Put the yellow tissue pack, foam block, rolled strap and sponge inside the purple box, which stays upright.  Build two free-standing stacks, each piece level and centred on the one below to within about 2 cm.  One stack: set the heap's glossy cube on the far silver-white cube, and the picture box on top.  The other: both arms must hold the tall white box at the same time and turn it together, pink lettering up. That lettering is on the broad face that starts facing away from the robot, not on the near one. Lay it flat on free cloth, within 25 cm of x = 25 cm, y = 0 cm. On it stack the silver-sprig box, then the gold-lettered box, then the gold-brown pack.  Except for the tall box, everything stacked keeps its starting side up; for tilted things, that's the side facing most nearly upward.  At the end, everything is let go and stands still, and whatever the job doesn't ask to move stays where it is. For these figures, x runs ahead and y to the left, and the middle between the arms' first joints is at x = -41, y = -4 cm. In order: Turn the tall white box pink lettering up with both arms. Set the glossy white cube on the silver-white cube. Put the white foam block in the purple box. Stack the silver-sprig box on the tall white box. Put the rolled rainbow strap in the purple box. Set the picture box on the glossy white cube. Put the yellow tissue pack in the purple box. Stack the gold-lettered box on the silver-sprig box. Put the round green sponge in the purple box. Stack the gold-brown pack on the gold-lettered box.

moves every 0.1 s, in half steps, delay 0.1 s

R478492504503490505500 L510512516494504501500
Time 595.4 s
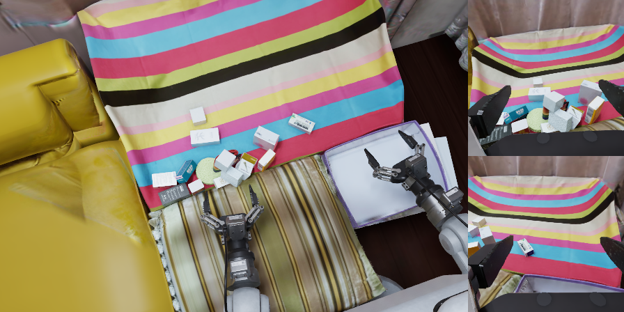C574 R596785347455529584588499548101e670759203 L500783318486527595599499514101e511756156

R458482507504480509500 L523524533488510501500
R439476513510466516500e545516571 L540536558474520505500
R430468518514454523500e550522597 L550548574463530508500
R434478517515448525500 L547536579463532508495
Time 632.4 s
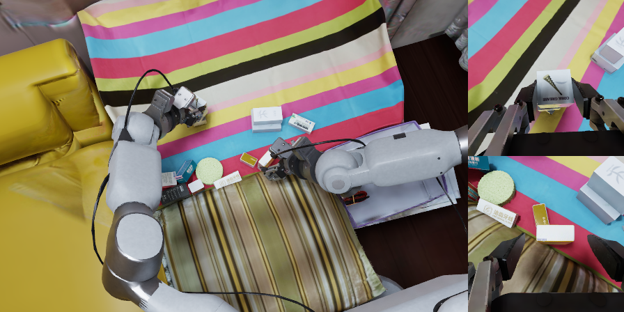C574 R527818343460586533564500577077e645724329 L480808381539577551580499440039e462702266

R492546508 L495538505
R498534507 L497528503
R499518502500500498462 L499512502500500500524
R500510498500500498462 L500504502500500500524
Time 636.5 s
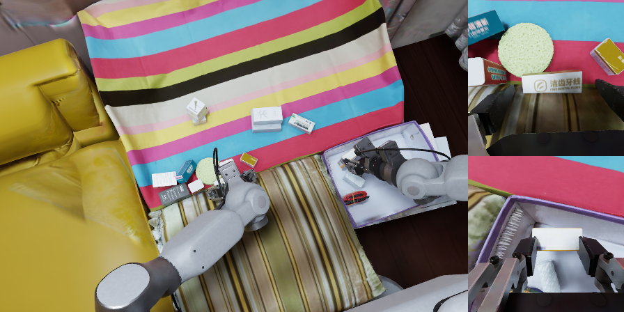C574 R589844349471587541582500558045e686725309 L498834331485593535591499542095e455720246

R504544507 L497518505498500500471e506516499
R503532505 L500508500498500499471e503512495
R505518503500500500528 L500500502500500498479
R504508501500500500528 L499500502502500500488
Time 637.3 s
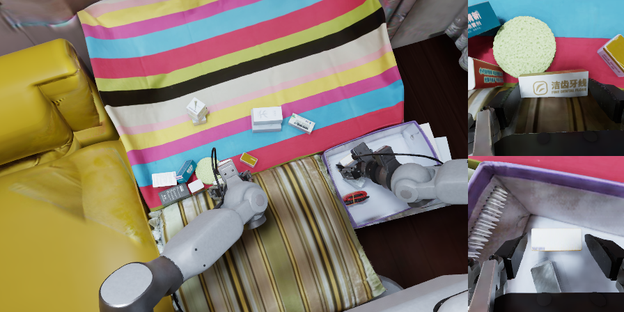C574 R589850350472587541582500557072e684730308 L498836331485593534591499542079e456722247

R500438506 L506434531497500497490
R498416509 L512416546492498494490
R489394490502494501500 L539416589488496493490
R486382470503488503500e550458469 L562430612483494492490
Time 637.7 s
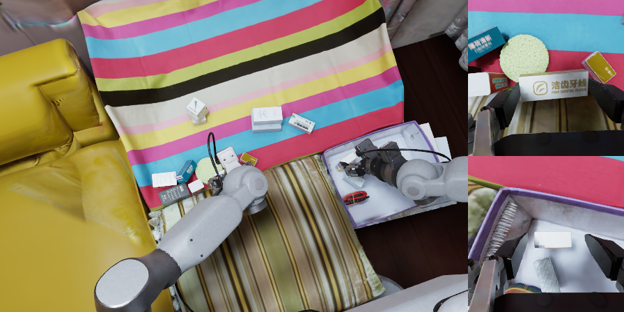C574 R590838350472587541582499557072e688724307 L500825336488595528590499543079e457718251

R461380462501478506500e541466473 L576446629483494490490e582512619
R443386463501470506500 L572458628483494492490e598514615
R414400479503464505500 L570468618485492491490
R400414495505462505500 L562470612488492493490
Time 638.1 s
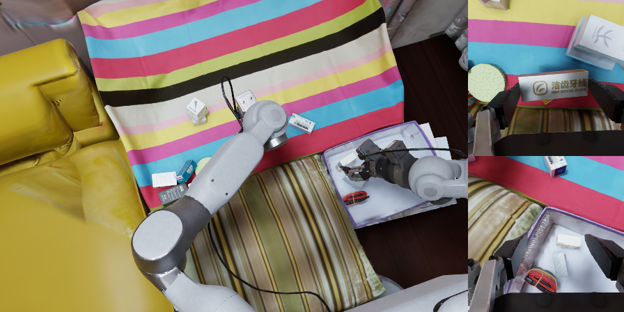C574 R582817342464586535571501571072e693718305 L517815358494599514589499545079e472719273

R397436516505466505500 L540472585491494496490
R407452532503472505500 L524478560496494499490
R438472539503484503500 L506488530
R460482539504492501500 L501494512
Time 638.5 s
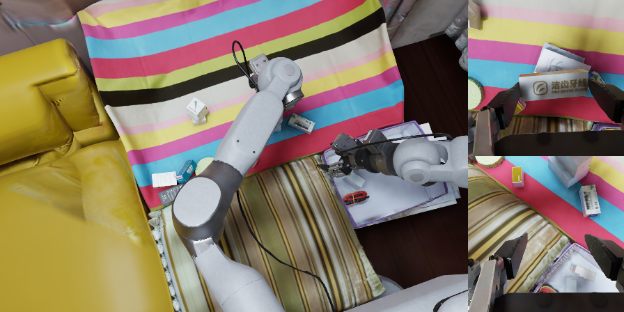C574 R562806343454584527553502585072e686717312 L525811373496600508588499548079e488717286

R483492521e481480521
R493494512e491478515
R503500505
hold
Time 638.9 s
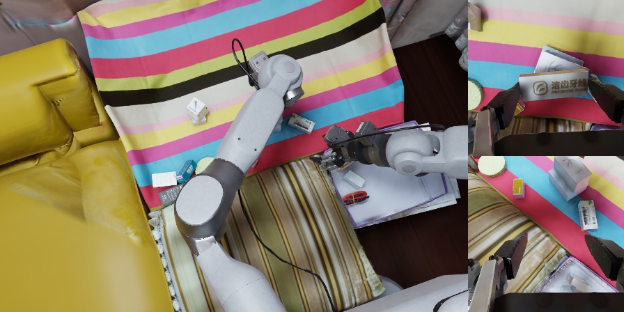C574 R559804346453584527550500586072e682715316 L525811374496600508588500548079e489717287

R501498504
R501498504
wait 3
L506514509
L513526517
L512542514
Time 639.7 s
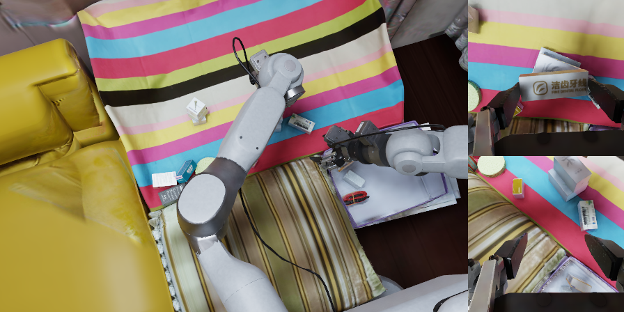C574 R559804346453584527550500586072e682714316 L526811375497600508588499548079e491718288

Re493474512 L503550505
Re491466515 L498544499
L497534497
L498518499500500500523
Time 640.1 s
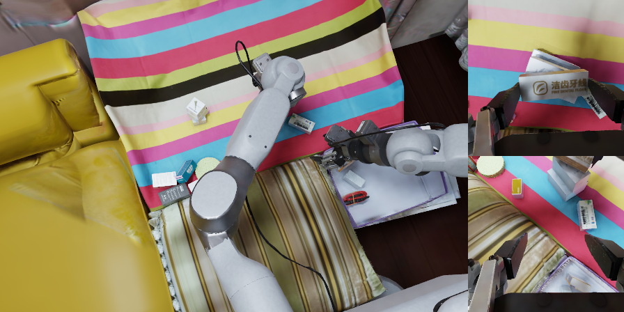C574 R559804347453584527551500586072e681710317 L528819377497600508588499548079e495721289

L500508498500500500523
Re490478511 L500504498500500500518
Re491474513 L498504499500500500506
L498504499
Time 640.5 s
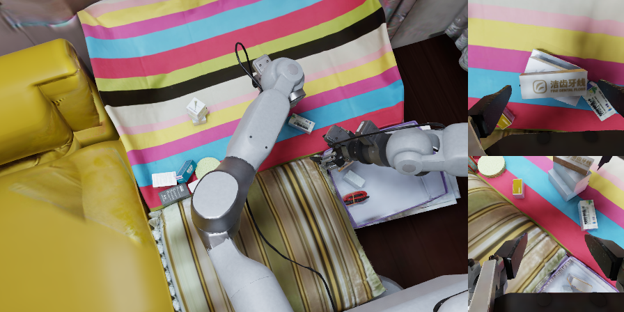C574 R559804347453584527551501586072e680709318 L528820377497600508588499548100e496721289

L498504499
L497486497
Re492482508 L499468496
Re490478509 L485440491505500503500
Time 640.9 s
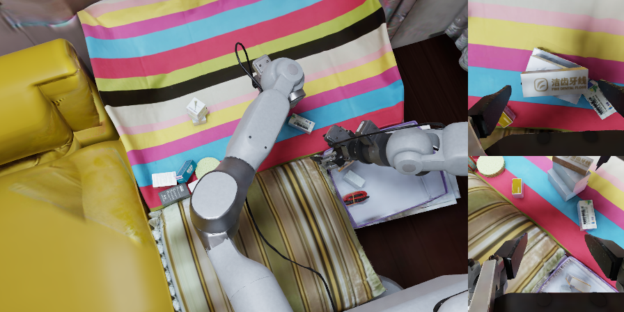C574 R559804347453584527551501586072e680707319 L527819376497600508588499548100e494721288

L475422482509500504500e437480471
R479508497500498500500 L435436455514498505500e399488437
R455514495500494500500 L409458435518498506500
R421526491500486498508 L388482419516498506500
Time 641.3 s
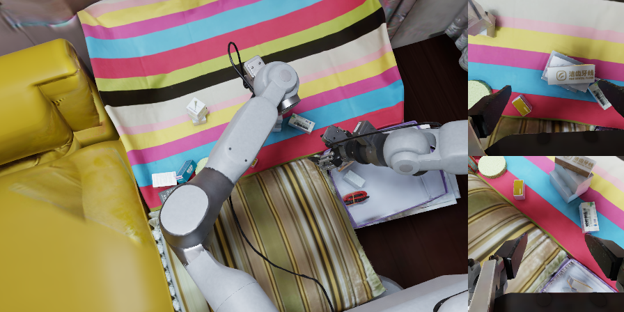C574 R556805346453584526549500587072e675705322 L517806371493599515587499550100e480717280

R395532492500482498508e396516547 L396494417514500505500
R380536492500476498512 L396502415512500505500
R383540495501472496508 L392506416512498505500
R384542499501470496510 L392508416512498505500
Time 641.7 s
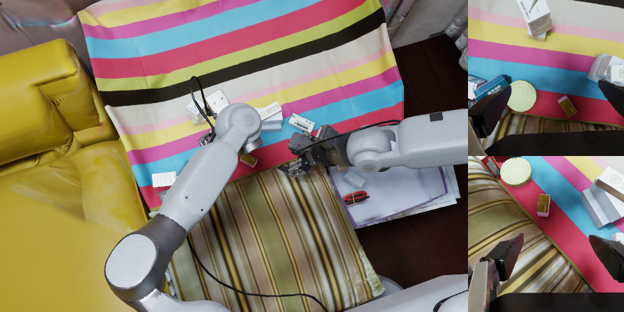C574 R534811343450585518535501594082e655708330 L493804356488596526586497551100e459715258

R383544495501470496507 L389508415512498505500
R386544500501472496507 L389508415510498506500
R384544499501474496500 L389508413509498504500
R394542505501480498500 L394506418507498504500e477486380
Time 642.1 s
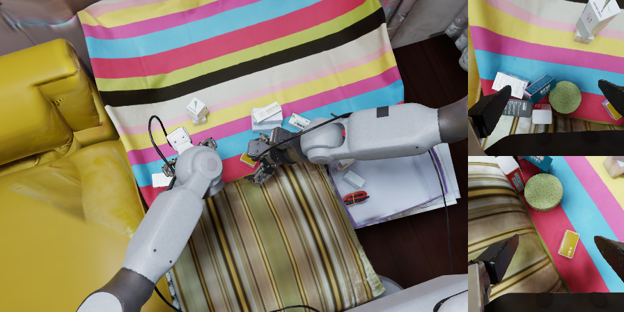C574 R509819339449586506512501599091e629712333 L470804340484593534585496552100e449711233

R402538504501484498500 L397504421507496504500e486486390
R430530508501490498500 L428500444506498500500
R448522507501494498500 L445500456
R480514509 L477500481
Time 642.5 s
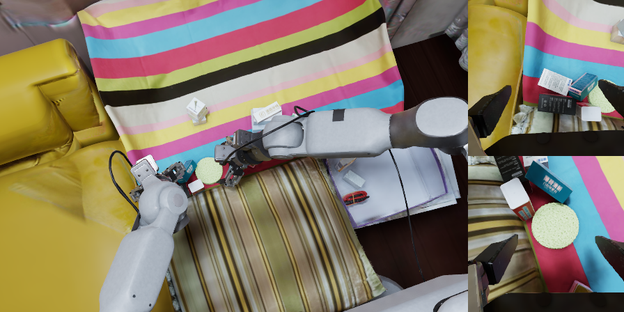C574 R490825338449586500501501600092e609715330 L451805327481591538584495553100e446708214

R495508505 L492500492
R503504503
R504504499
R503504497
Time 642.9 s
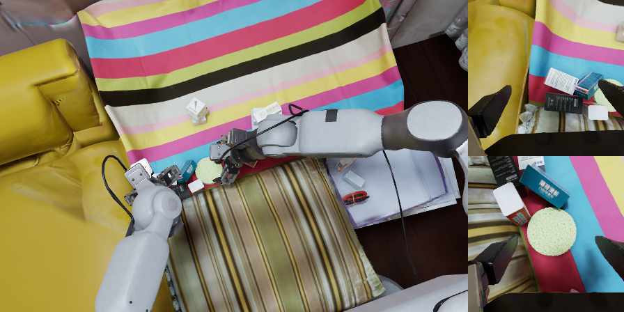C574 R488826339450587500500500600092e606716328 L449804325481591538584495553100e445707212

R501504498
R502504500
R502504500
R503504497
R503504497
R501504498
R501504498
R501504498
R501504498
R501502498
R503502497
R501502498
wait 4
R496518499
R487534499
R483548496
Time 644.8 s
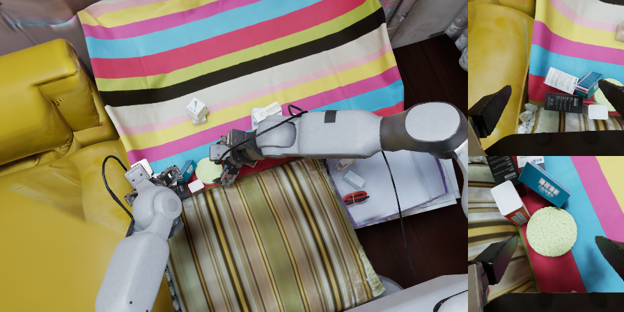C574 R488828339450587500500500600092e605718328 L449805325481591538584495553100e445707212

R483552498
R488542501
R487528497
R489510499497504503476
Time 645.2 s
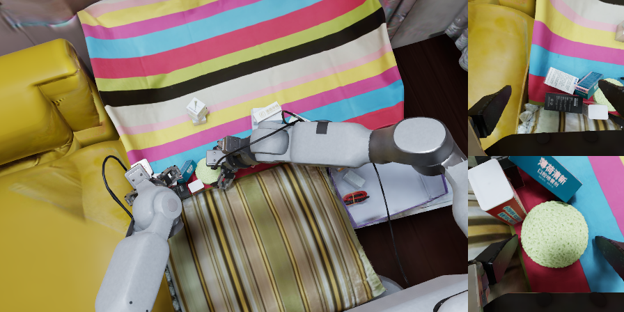C574 R485837339451587501499499600092e602729323 L449805325481591538584495553100e445707212

R493502498497504503476
R496498501500500502482
R500500500500500500493
R500502500500500500494
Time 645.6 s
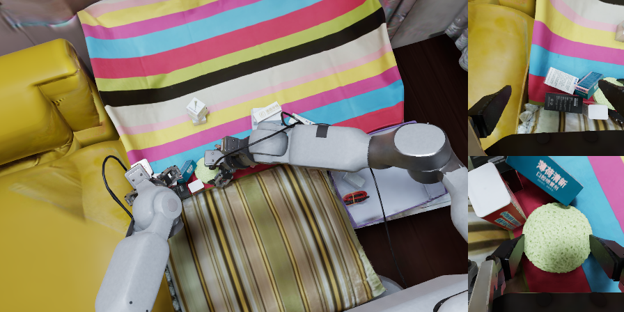C574 R484838339450587501500499600075e603734321 L449805325481591538584495553100e445707212

R500502500498500500494
R513492501498500500504
R525482502 Le499488504
R536454505 Le499488504
R538430505
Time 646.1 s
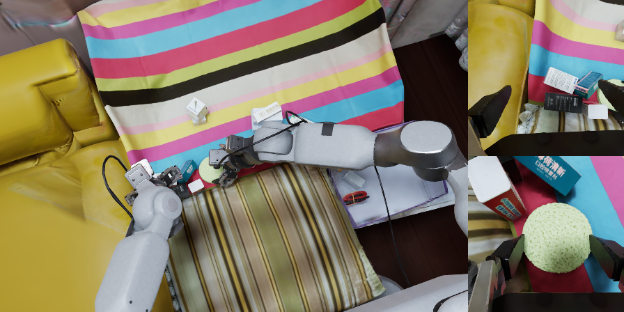C574 R488836339451587500501500600075e608732323 L449805325481591538585495553100e445706212

R563416503e586440544 L520506507500496500495
R586414498e606430543 L543512514500494500495
R611430496 L585524524498490499485
R617444491 L606534528496482499487
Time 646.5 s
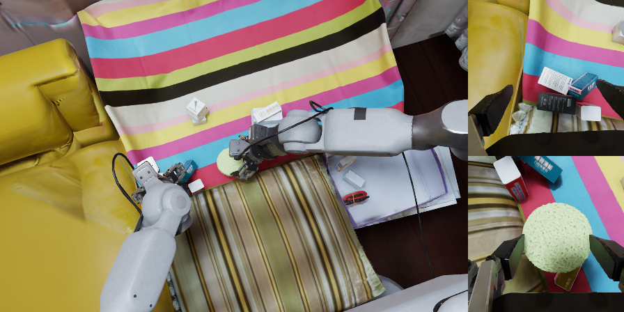C574 R504821341450587501501500600075e626722330 L454806327479590537582495557095e446708217

R625462487 L627536536495480497479
R625470489e613440498 L629536535495476497485
R625480487e607438491 L623536537495472497478e551574611
R628486492 L623536537493472498485e564574612
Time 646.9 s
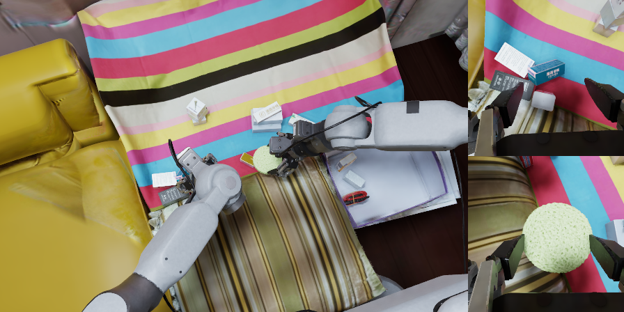C574 R529815340450586500501500600075e651713330 L478812334474592530571497571072e452718238

R632496491 L623538537493472496484
R630500491 L623536539495474497491
R630506491 L610534534496478499494
R628508492 L601532530496482499500
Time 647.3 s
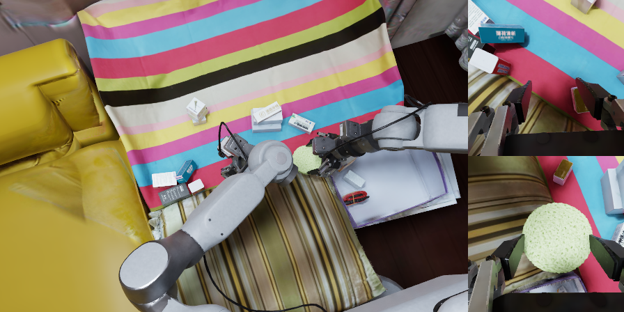C574 R556814340450586500500500600075e672705324 L502819341471593521555499583054e466729259

R628514492 L570524521498486499500e556500566
R629516494 L550516516498492500500e538482552
R629522494 L513504511
R627526496 L503502505
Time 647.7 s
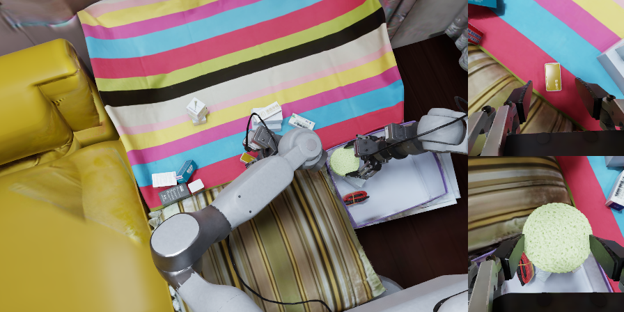C574 R585818339450586500500500600075e691701310 L517823345470594517549500587053e477730272

R619530496 L496502499e495470514
R612532502e549504440 Le496460517
R585528501e534508454 L493496504
R563522503
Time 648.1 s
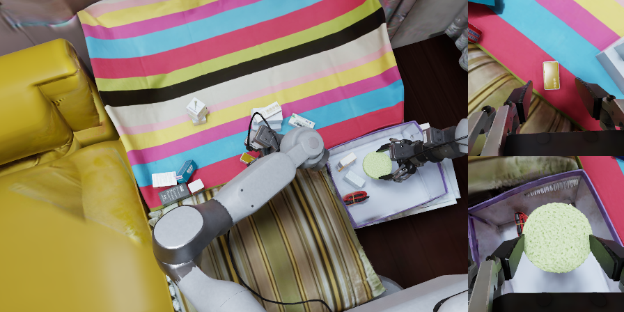C574 R605823338450587499500500600075e701700300 L516824345469594517548500588053e477727274

R528508503
R511502503 Le500482508
Le500482508
L499496504
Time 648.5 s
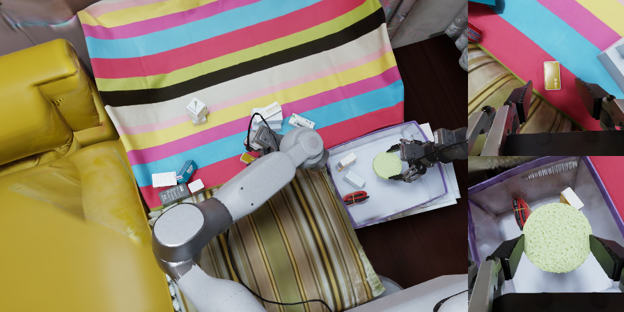C574 R611825338450587500500500600075e703701297 L516824345469594517548500588053e477725275

hold
hold
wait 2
R506518500 L496518501
R512538499 L491536504
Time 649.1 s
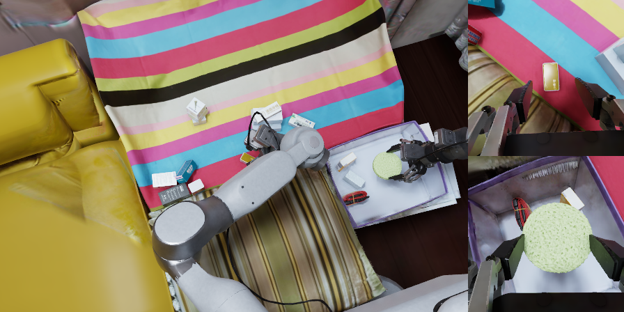C574 R611826339449586500500500600075e702701298 L516824346469594517548500588053e478725276

R523580494 L488550501
R527610493 L488554501
R525622492 L490544501e509508504
R515620496e457570532 L492534500e507502504
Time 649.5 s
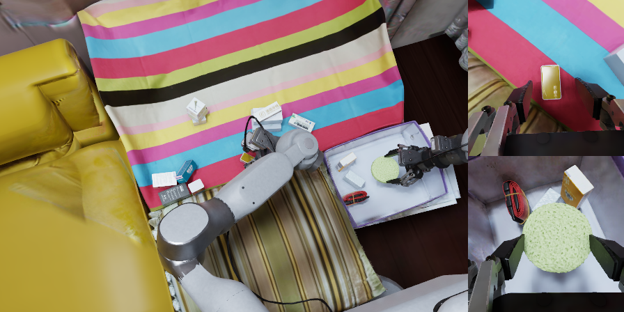C574 R614844338449586500500500600075e697708303 L514834346470594517548500588053e479728275

R508596498e466562519 L493514504500500500460
R506572499 L498506500500500500460
R503546503 L500504498500500500469
R500534502 L500502498500500500486
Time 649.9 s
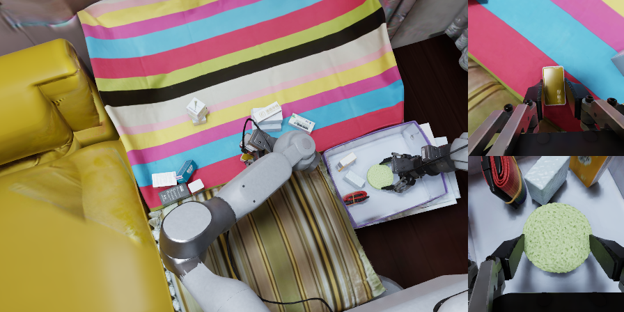C574 R615858337450586500500500600075e691717307 L513836347469594517548500588025e480728276

R499518504502500500526 L500502498500500500486
R499508502502500500526 L500504498500500500486
R496502501500500500520 L500486498
R496502499500500500506 L500466498
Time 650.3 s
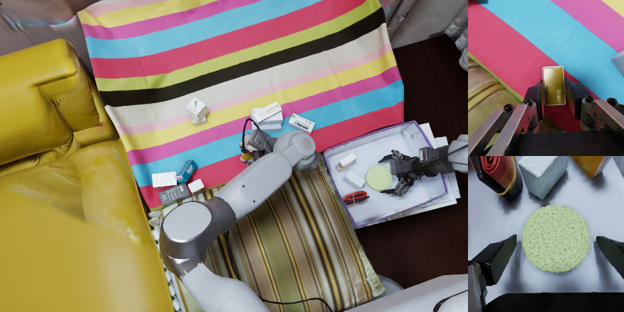C574 R616862338450587500500500600097e690719308 L513835346469594517548500588025e479727276

R496482501 L505430513500512500490
R498464500 L511406526501524498490
R497430503 L527400563501544498490
R492406500 L540410591501560498490
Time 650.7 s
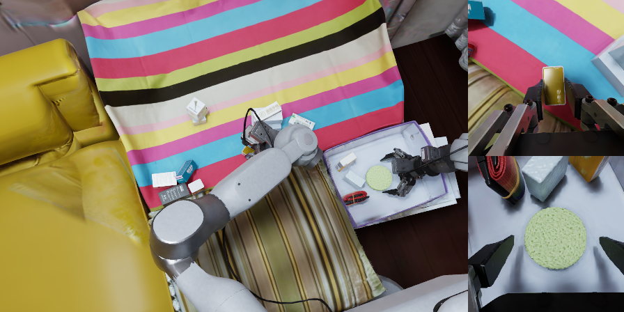C574 R616857338451587500500500600100e693716306 L515822350472594520559501581025e477720277

R498380500 L548422605501558498490
R505366497e566442427 L539434605502548500490
R519374495e564450418 L529450579502530500490
R525386494 L514462554502516501490
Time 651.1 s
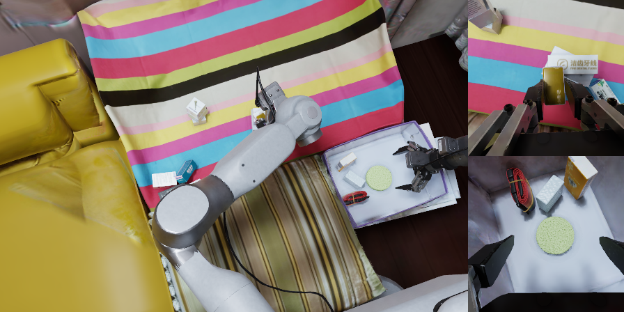C574 R620835337451587500500500600100e703705296 L524808369483594529585500552025e479711282

R521418493 L506482525502508500490
R510442499 L502492510e502508500
R500470498 Le499512496
R497488503
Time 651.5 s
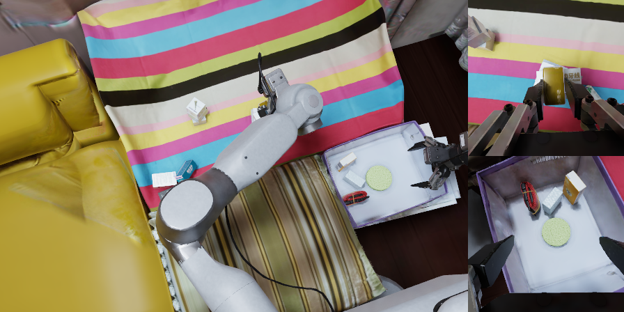C574 R624820335450587500500500600100e710699284 L525804374484594531588499548025e481710284

R496498501
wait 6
L503512512
L508522523
L507536519
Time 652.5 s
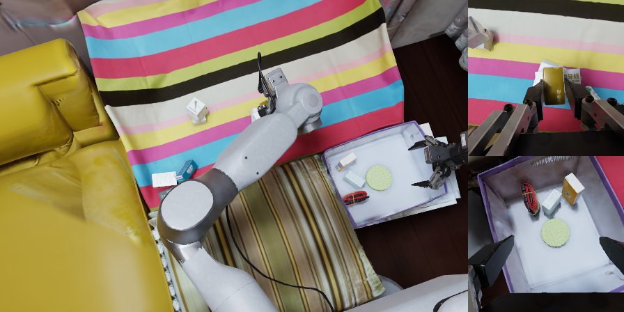C574 R624819335450587500500500600100e711698284 L526806375485594531588499547025e482711284

L503544512
L499540502
L500530500
L498516500500500500522e506520499
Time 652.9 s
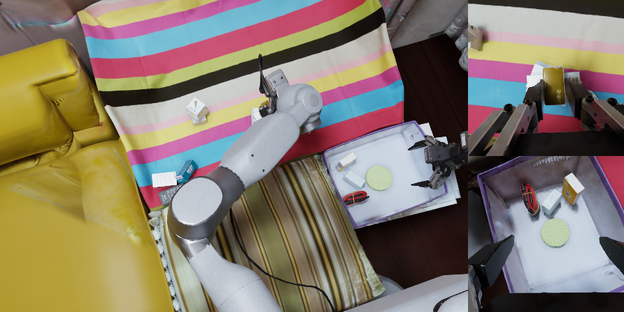C574 R624819335450587500500500600100e711698284 L527813377485594531588499547025e485715285

L500508500500500500522e504518499
L502502500500498500518
L500500502500498500505
hold
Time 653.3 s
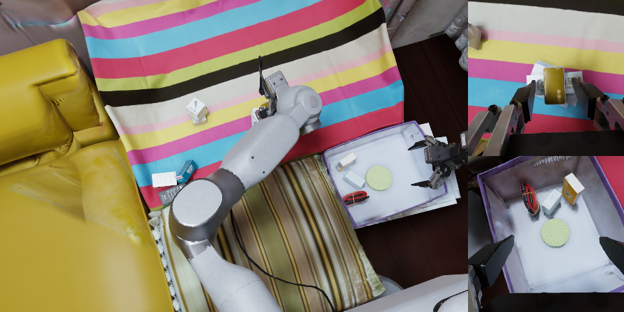C574 R624819335450587500500500600100e711698284 L527814377484594530588499548046e486717285

hold
L503484497
L505468495
L499434488
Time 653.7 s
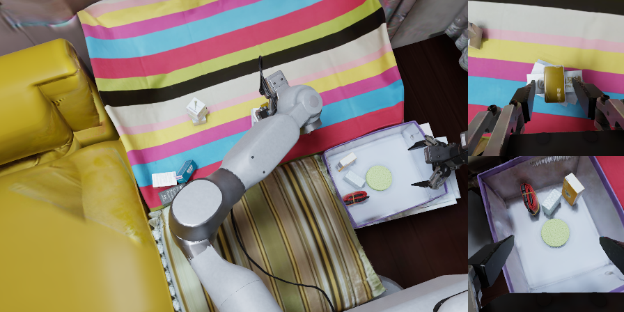C574 R624819335450587500500500600100e711698284 L527813377484594530588499548046e485716284

L495412479
L462422448
L432444420
L416472408
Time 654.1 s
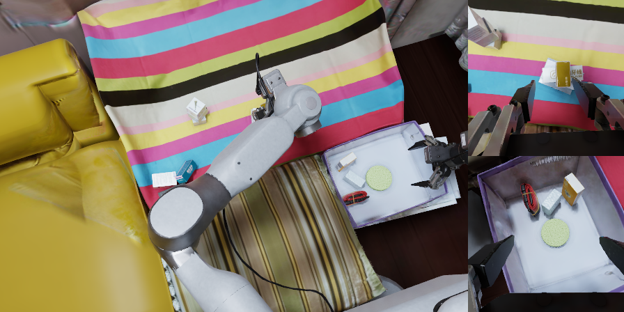C574 R624819335450587500500500600100e711698284 L521799369484594530588499548046e476710279

L428480413
L448486435
L466488455
L489492480
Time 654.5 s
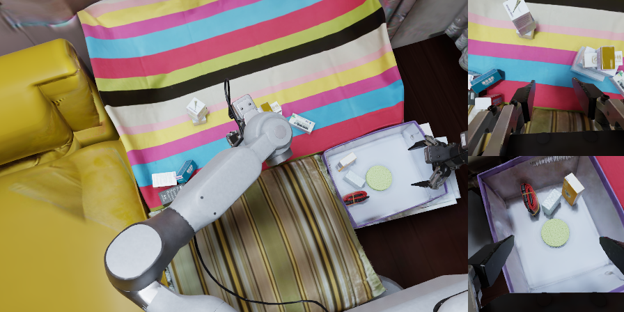C574 R624819336450587500500500600100e711698284 L507795354484594530587499549046e461706264

L496496493
hold
hold
hold
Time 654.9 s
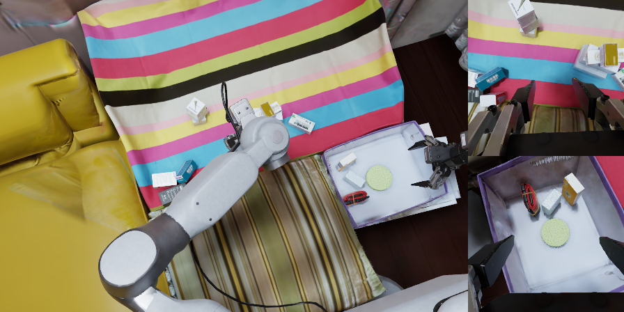C574 R624819336450587500500500600100e711698284 L506794352485594530588499548046e460705262

hold
hold
hold
hold
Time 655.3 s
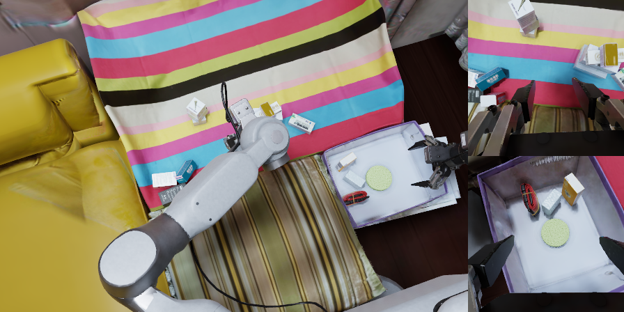C574 R624819336450587500500500600100e711698284 L506794352484594530588499548046e459705262

hold
hold
hold
hold
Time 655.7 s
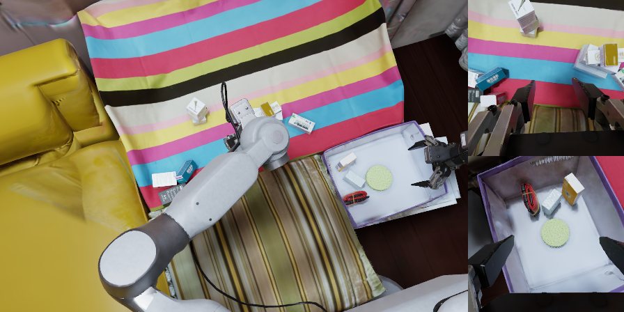C574 R624819336450587500500500600100e711698284 L506794352484594531588499548046e459705262

hold
hold
hold
hold
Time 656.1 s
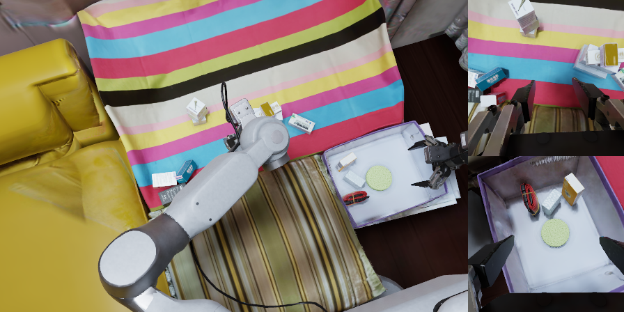C574 R624819336450587500500500600100e711698284 L506794352484594531588499548046e459705262

done
